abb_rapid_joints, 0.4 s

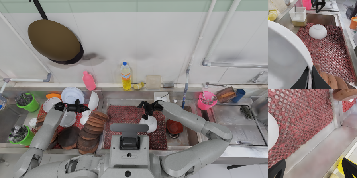R joints -63 -62 76 122 15 10 49, 481 -75 508, 20 59 -78, 30 72 62, 89. L joints -19 73 13 -103 53 3 74, 453 365 568, 12 -93 -35, -99 -13 1, 5. Camera -94 -37 1651, 57 3 -82, 2 -100 -2
T_ROB_R: MoveAbsJ [-62.7,-62.2,76.3,122.2,15.2,9.5,49.0], vmax, fine, tool0;
T_ROB_R: g_MoveTo 88.5;
T_ROB_L: MoveAbsJ [-19.5,72.7,13.4,-103.2,52.7,3.3,74.1], vmax, fine, tool0;
T_ROB_L: g_MoveTo 5.4;

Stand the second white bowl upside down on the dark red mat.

T_ROB_R: MoveAbsJ [-59.6,-62.6,72.1,122.1,15.3,13.2,41.6], vmax, fine, tool0;
T_ROB_R: g_MoveTo 89.7;
T_ROB_L: MoveAbsJ [-7.6,69.1,1.7,-104.4,57.8,5.6,74.0], vmax, fine, tool0;
T_ROB_L: g_MoveTo 0.0;
